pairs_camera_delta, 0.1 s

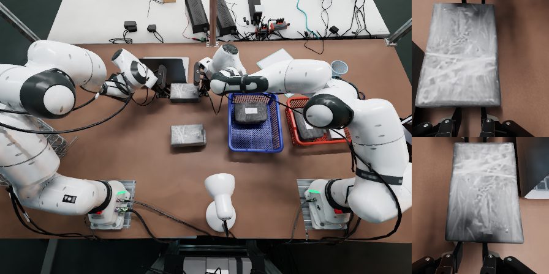R -28 -257 1027, -38 30 87, 0 -95 33, 31. L -222 -253 1042, 46 28 84, 1 95 -32, 30. Camera 933, -2 -32 -95

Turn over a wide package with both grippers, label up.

R: position x=+4 y=+1 z=+0 rotation rx=+0.0 ry=-0.5 rz=+0.1 grip=-1 | L: position x=+12 y=-7 z=-24 rotation rx=-0.1 ry=+0.2 rz=+0.3 grip=+1
